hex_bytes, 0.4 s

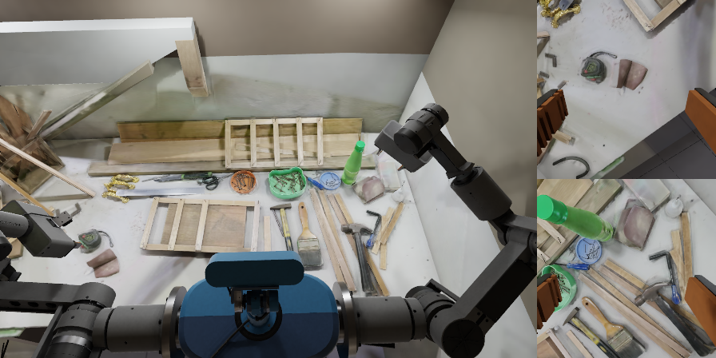R 355 780 583, 4 95 32, 74 19 -64, 68. L -515 766 340, 0 95 31, 74 21 -64, 68. Camera 1100, -1 83 55, 100 1 0

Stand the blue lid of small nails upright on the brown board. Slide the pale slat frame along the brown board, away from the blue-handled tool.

7F6497CD173D9CA669000800800800800800800000
